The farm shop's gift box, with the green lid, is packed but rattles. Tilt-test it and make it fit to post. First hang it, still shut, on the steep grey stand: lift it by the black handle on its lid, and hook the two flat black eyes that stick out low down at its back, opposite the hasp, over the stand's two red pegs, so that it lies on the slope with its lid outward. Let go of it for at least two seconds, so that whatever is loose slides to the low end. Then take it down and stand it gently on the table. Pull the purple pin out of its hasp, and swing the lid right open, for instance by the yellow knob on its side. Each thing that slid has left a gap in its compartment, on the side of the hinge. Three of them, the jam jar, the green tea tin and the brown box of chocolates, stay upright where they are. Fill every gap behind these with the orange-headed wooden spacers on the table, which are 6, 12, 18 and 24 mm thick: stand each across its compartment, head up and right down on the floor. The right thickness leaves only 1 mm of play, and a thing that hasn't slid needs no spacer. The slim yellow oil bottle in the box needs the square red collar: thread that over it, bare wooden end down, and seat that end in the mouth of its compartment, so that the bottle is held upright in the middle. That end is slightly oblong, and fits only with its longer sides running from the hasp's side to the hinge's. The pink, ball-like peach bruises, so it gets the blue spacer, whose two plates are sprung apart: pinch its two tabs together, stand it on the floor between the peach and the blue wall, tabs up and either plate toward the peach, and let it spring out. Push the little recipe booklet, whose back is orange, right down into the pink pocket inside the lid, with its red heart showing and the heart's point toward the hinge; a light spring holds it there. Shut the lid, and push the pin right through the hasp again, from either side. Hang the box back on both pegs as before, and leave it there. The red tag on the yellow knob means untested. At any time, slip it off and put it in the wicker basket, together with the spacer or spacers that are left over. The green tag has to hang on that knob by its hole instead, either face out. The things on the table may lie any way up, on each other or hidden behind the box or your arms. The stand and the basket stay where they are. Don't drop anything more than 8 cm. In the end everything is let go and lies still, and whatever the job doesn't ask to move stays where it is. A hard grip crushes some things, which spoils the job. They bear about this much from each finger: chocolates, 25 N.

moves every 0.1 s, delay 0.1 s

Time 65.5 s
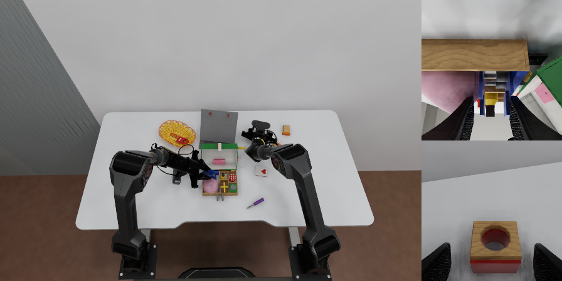C558 R561752424523548584596500473062 L499745361570572501498500600031

R502502504 L488481502
R502501502 L496482503
R502500502 L501484504500500497500
R502500502 L504487504500499497500
R502500502 L505488505501499497500
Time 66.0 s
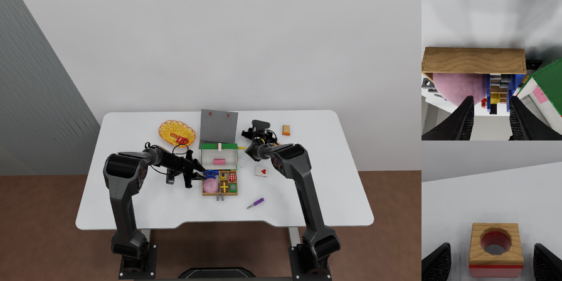C558 R562753425523549584596500473062 L494743359568573500498501600031

R501500502500499500462 L505488507502499497500
R500499501500499500462 L505488506502499497500
R500499501500500500476 L505489506502499497500
R500500500500500500489 L504492506
R500499500500500500489 L503495505
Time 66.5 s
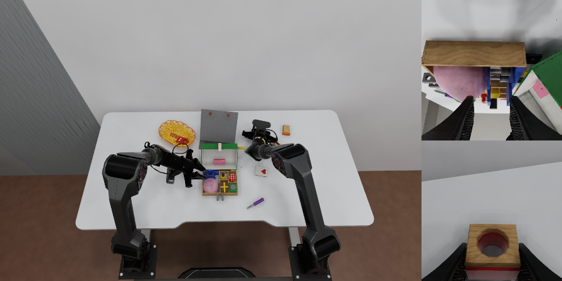C558 R562753425523549584597500474036 L495741360569572501498501600031

R500500500500500500489 L501497503
L500499502
hold
hold
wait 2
R500490498500501502490 L499497498505504505530
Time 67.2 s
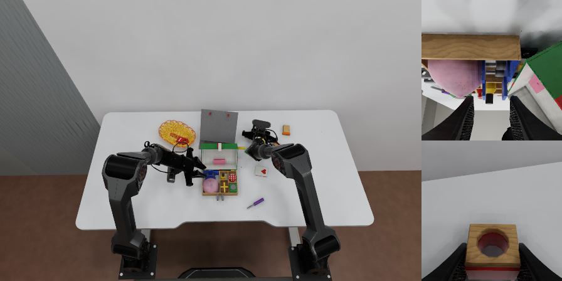C558 R562753425523549584597500474036 L495740361570571502497500600031

R499479496499501504490 L498493497511507510530
R493470486496502516490 L495487495521511518516
R486463477494503528490 L493483492529515524500
R480463467491505539490 L493479491536517526500
R476466462490506546490 L493476493540518525500
